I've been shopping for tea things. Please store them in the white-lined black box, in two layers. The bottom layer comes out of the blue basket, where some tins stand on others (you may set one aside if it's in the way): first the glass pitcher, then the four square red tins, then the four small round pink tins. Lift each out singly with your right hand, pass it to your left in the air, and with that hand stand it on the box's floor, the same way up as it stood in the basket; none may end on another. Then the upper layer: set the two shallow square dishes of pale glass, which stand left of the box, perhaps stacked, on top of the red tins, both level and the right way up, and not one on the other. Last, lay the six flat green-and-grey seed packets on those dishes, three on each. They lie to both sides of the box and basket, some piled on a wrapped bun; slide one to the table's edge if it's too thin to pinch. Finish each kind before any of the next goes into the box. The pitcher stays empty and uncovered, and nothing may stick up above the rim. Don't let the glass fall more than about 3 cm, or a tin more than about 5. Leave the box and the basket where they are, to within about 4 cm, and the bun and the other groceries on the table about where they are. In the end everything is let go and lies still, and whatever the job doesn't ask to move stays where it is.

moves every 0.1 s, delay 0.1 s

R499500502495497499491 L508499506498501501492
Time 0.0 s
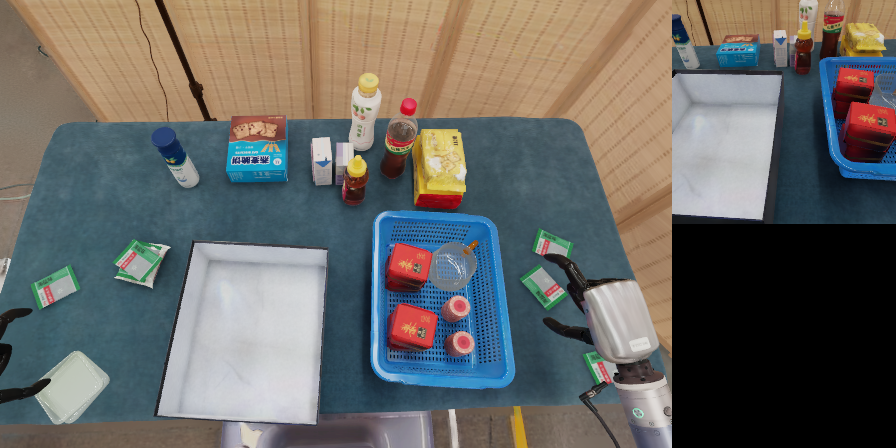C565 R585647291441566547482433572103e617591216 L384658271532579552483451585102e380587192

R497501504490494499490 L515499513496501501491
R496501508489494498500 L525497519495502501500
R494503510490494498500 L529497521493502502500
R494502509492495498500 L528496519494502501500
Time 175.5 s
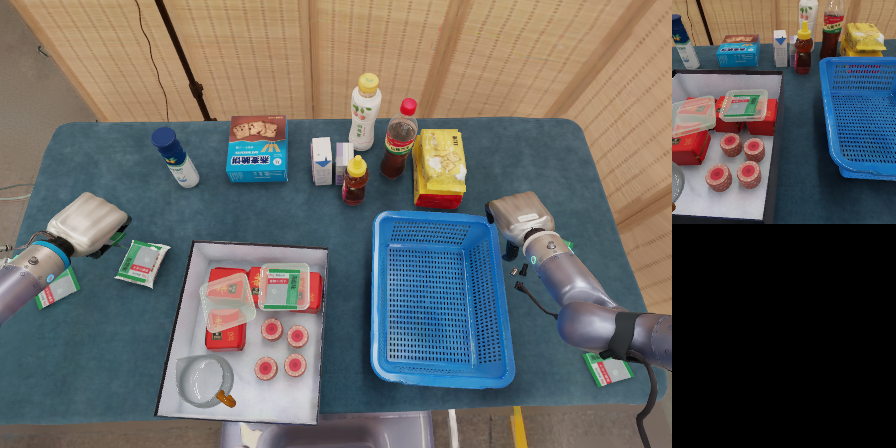C565 R585673325488599494485504599069e592570254 L396671321484598507547501588001e400576239

R524505503501508499500
R524507502500508499500
R530508504500511499500
R536509505500513499500
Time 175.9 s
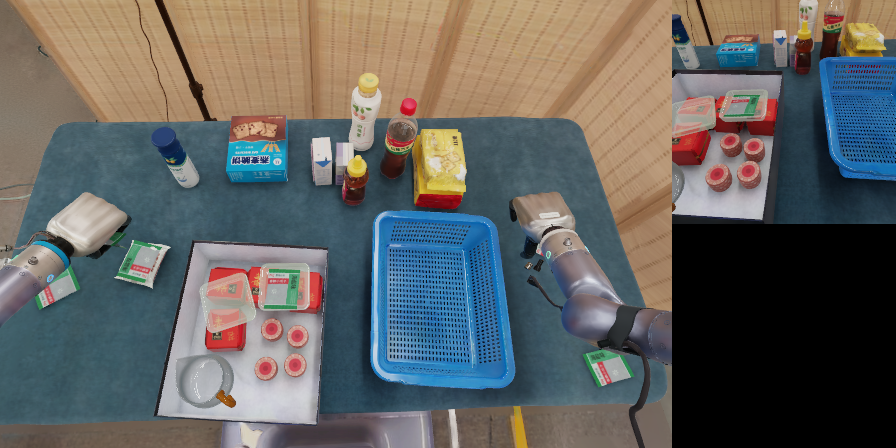C565 R597675327488599497499503600069e592573256 L396671321484598507547501588001e400576239

R523507503500508499500
R523509502500508499500
R529512503500510499500
R536513504501512499500
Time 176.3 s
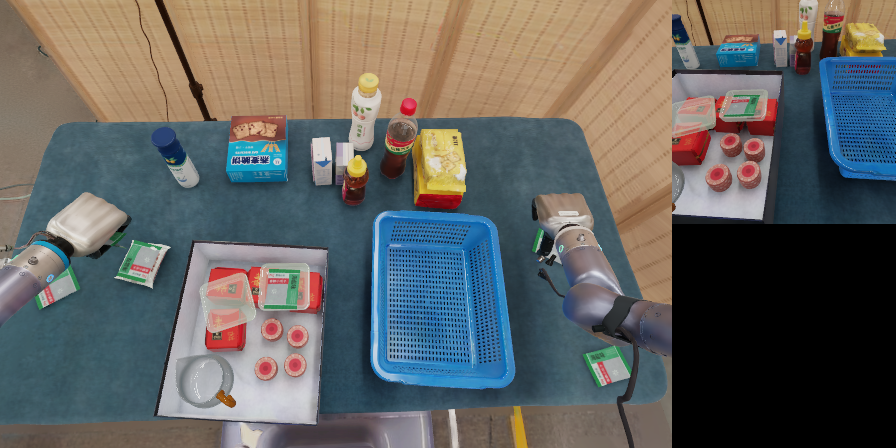C565 R608678329489599499513503599069e592577257 L396671321484598507547501588001e400576239

R523509502500508500500
R521511501500508500500
R527515504500510499500
R529517503500510499500
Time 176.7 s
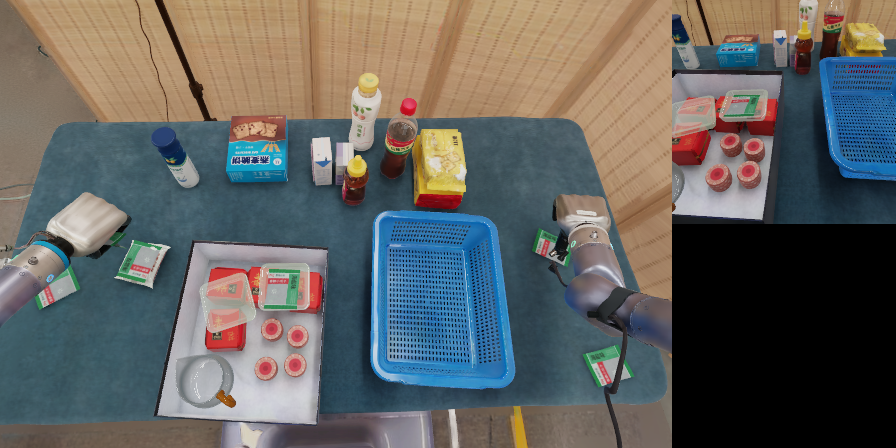C565 R619682331491600501526501597069e591583259 L396671321484598507547501588001e400576239

R521517501500508500500
R515517500500506500500
R512515500500504499500
R510512500499503499500
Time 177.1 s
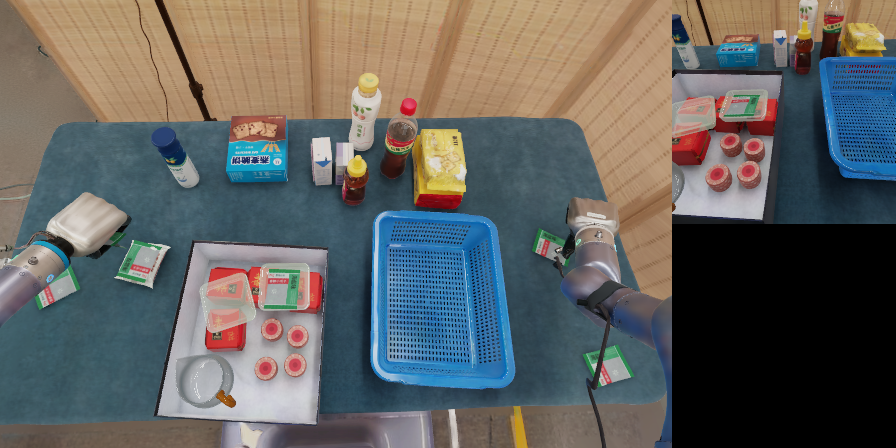C565 R626688332491600503535500594070e590590260 L396671321484598507547501588001e400576239

R505507500
R502507500
R501508500
R501509499
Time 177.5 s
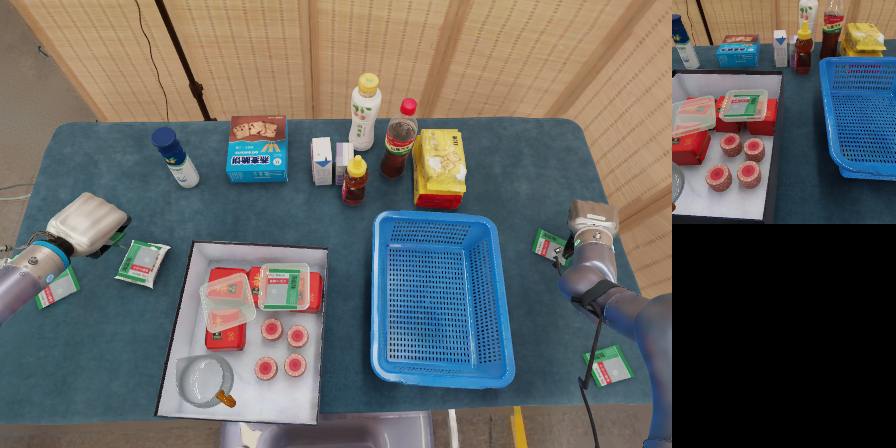C565 R628691332492600502536501593070e589594261 L396671321484598507547501588001e400576239

R501508500500501500500
R501508500
R501508499
R501506499
